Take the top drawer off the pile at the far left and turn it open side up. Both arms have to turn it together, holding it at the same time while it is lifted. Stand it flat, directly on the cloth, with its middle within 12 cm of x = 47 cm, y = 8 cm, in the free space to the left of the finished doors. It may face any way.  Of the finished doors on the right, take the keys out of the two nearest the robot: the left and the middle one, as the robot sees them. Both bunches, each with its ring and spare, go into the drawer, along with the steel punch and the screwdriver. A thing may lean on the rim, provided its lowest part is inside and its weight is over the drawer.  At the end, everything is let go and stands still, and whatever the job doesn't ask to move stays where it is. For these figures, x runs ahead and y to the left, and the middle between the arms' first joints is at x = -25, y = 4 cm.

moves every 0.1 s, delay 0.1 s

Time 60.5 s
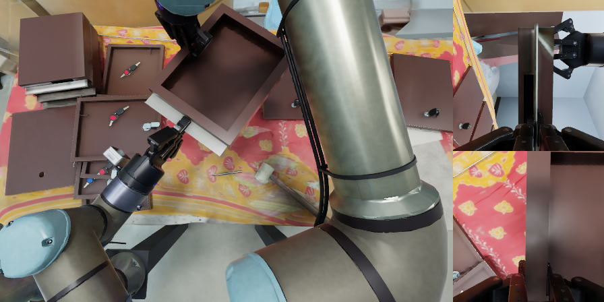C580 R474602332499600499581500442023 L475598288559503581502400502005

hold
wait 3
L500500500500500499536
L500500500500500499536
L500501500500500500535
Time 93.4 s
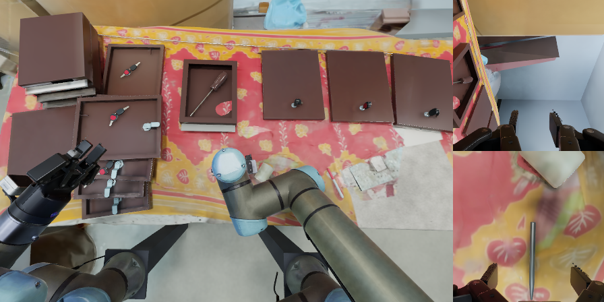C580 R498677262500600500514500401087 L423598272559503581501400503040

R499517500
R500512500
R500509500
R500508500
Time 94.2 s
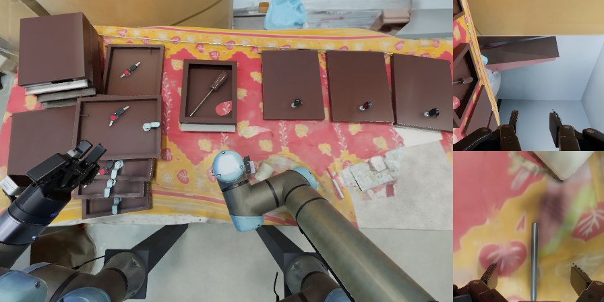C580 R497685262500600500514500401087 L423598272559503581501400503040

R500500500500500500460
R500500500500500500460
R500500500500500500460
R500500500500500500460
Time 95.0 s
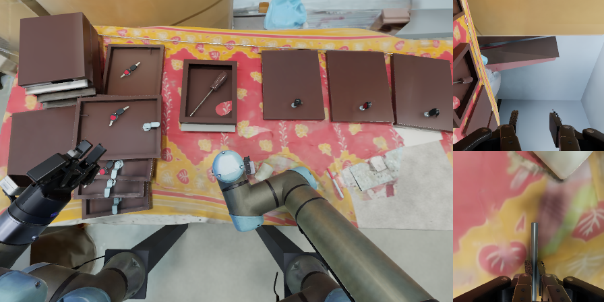C580 R497685262500600500514500401008 L423598272559503581501400503040

R500500500500500500492
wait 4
R500494500
R500488500
R500483500
R500483501
R500483501
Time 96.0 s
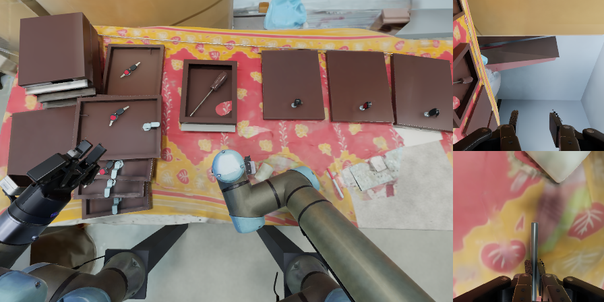C580 R498681262500600500514500401008 L423598272559503581501400503040

R499483501
R499482501
R500482501
R500486501
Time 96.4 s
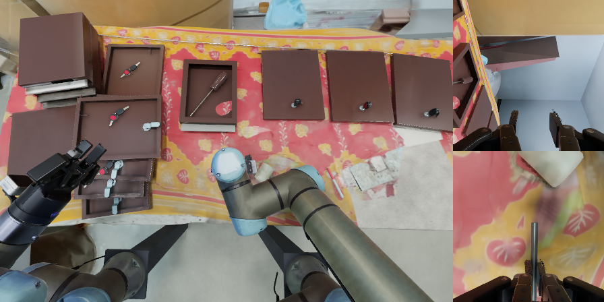C580 R498675262500600500513500401008 L423598272559503581501400503040

R500486501
R500485501
R500484501
R500491501
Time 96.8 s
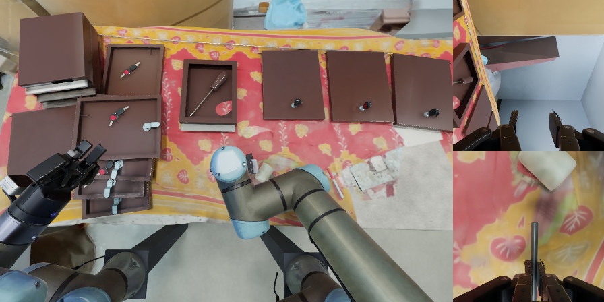C580 R498670262500600500514500401008 L423598272559503581501400503040

R500496501
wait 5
R499499503500499500492
R497498511500496499492
R495496522500491499492
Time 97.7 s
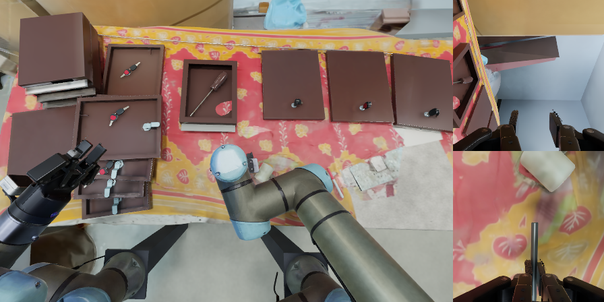C580 R497668263500600500514500401008 L423598272559503581501400503040

R493496533499486499492
R491494543499482500492
R490494552499479500492
R490494558500477500492
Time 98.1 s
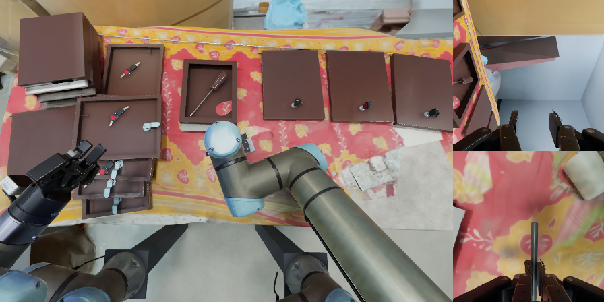C580 R495666274500600500529500404008 L423598272559503581501400503040

R490496562500475500492
R491497565500473500492
R492498566499472500492
R493500565499472500492
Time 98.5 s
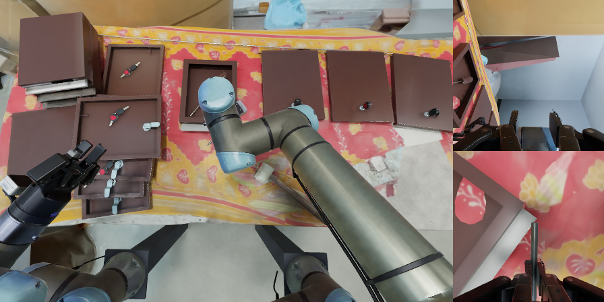C580 R491663299500600500561500421008 L423598272559503581501400503040

R495502563499472500492
R497503559500473500492
R499504554500475500492
R500506548500478500492
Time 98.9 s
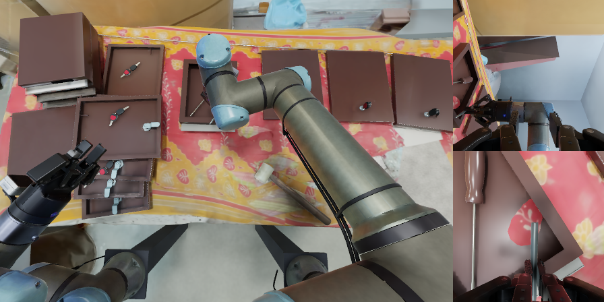C580 R489663322500600500585500447008 L423598272559503581501400503040

R500507541499480500492
R501506533499483500492
R501505524499488500492
R501505514500493500492
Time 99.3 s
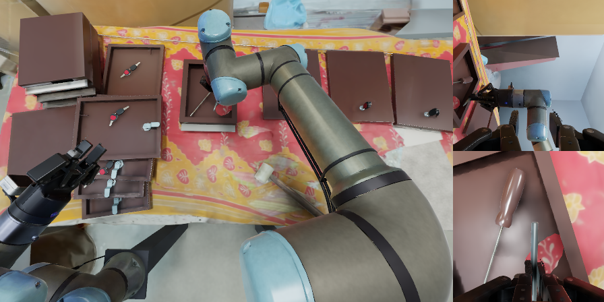C580 R489664337500600500595500469008 L423598272559503581501400503040

R500504506
R500503501
R500502500
R500502500
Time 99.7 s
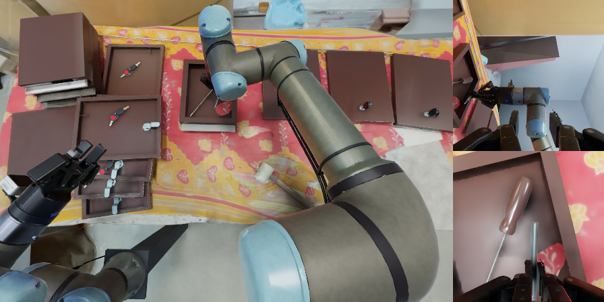C580 R489665340500600500596500473008 L423598272559503581501400503040

R500503500
R500503500
R500502500
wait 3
R500506500
R500512500
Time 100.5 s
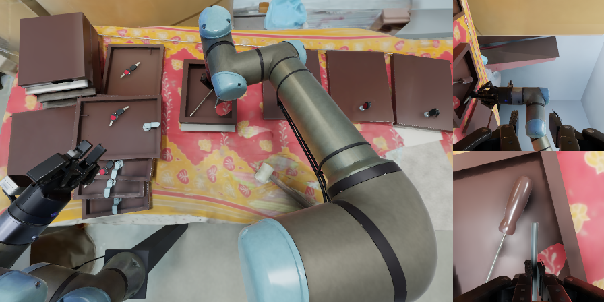C580 R489665340500600500596500473008 L423598272559503581501400503040

R500513499
R500514499
R500515499
R500517499
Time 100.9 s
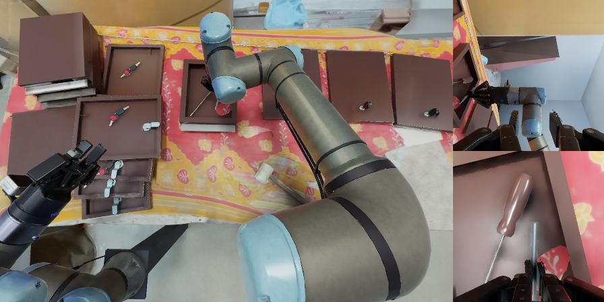C580 R489670340500600500596500473008 L423598272559503581501400503040

R500517499
R500513499
R500513499
R500513500
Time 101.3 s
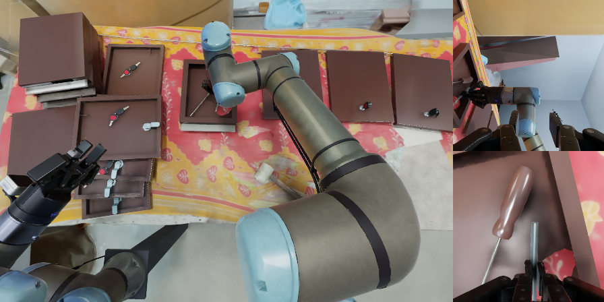C580 R489675340500600500596500473008 L423598272559503581501400503040

R500512500
R500506499500500500522
R500502499500500500522
R500501499500500500522
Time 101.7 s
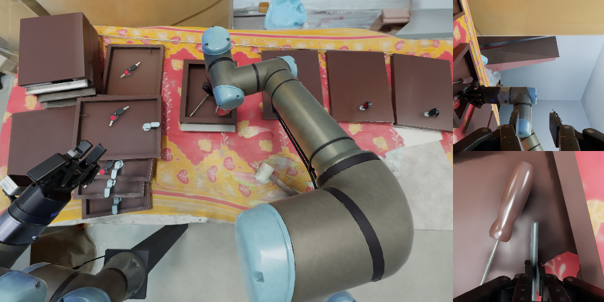C580 R489679340500600500596500473013 L423598272559503581501400503040

R500499500500500500512
hold
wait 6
R500494500
R500488500
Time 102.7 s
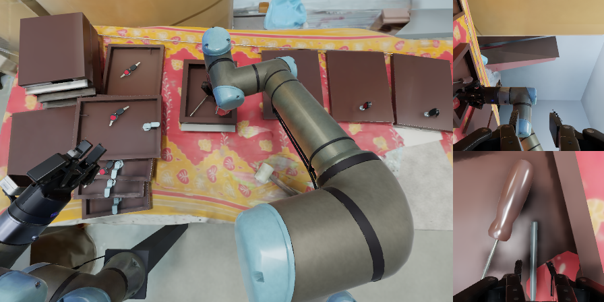C580 R489679339500600500596500473030 L423598272559503581501400503040

R500487500
R500487500
R500486500
R500483501
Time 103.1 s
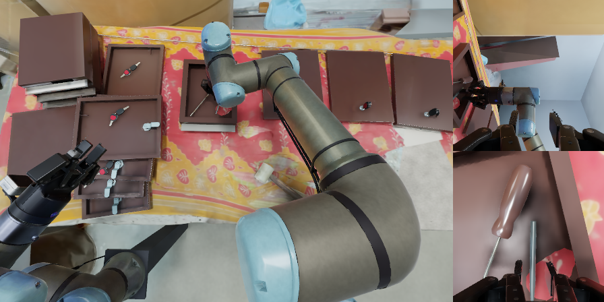C580 R489675339500600500596500473030 L423598272559503581501400503040

R500483501
R500489500
R500488500
R500487500
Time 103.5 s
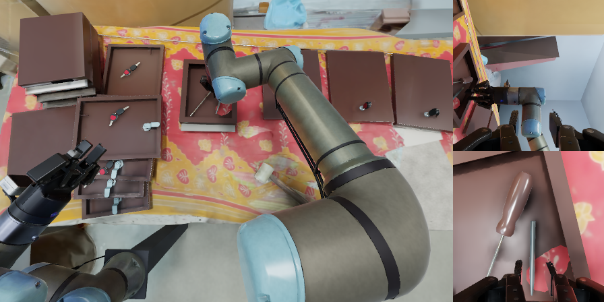C580 R489669339500600500596500473030 L423598272559503581501400503040

R500489500
R500495500
hold
hold
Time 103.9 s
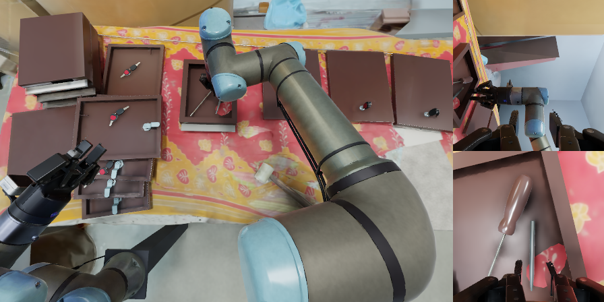C580 R489666339500600500596500473030 L423598272559503581501400503040

hold
R506499501500502500500
R522497503500509500500
R544496506500520500500
R566494507500530500500
R582493505500537500500
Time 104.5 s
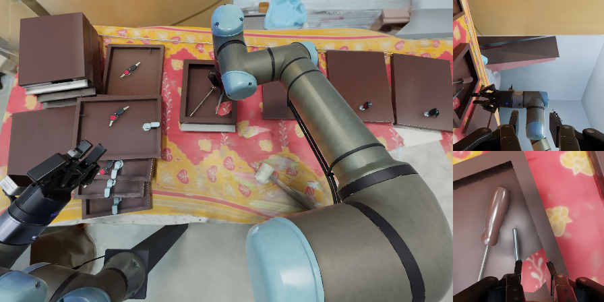C580 R500665341500600500591500458030 L423598272559503581501400503040

R594492501500542500500
R599493496500545500500
R599493490500546500500
R593494485500544500500
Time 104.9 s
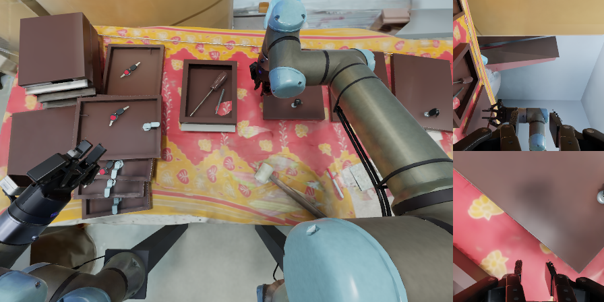C580 R534662341500600500557500418030 L423598272559503581501400503040

R584495481500541500500
R570497481500535500500
R553498483500527500500
R532499489500517500500
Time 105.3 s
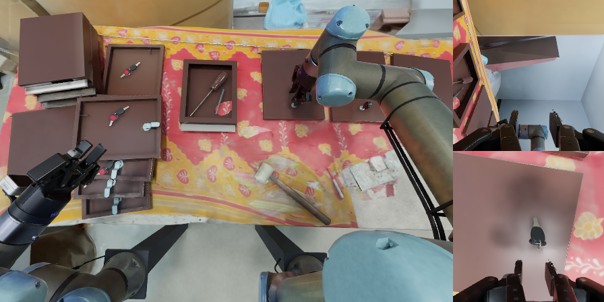C580 R563660335500600500510500401030 L423598272559503581501400503040

R514500495500507500500
R503500498
R500501499
hold
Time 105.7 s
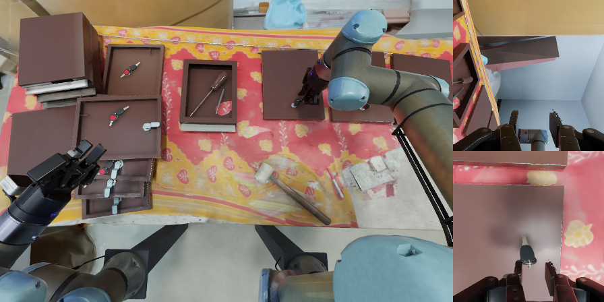C580 R569660333500600500500500400030 L423598272559503581501400503040

hold
hold
R499506502500500500525
R498512504500500500525
R498514504499500500525
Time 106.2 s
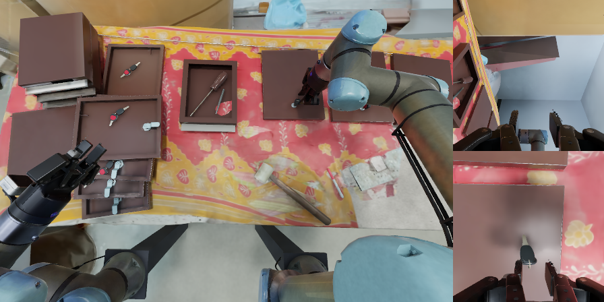C580 R569661333500600500500500400037 L423598272559503581501400503040

R497515503499500500512
R498515503
R498517502
R498517501
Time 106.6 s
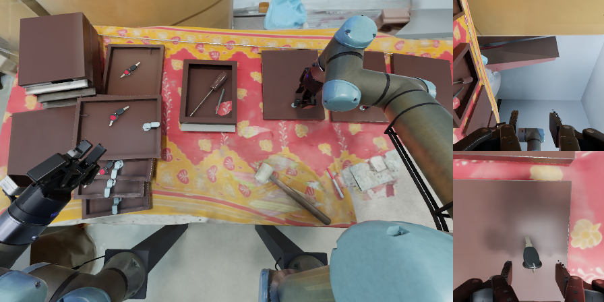C580 R568666334500600500500500400055 L423598272559503581501400503040

R498516501
R499511501
R499510500
R499510499
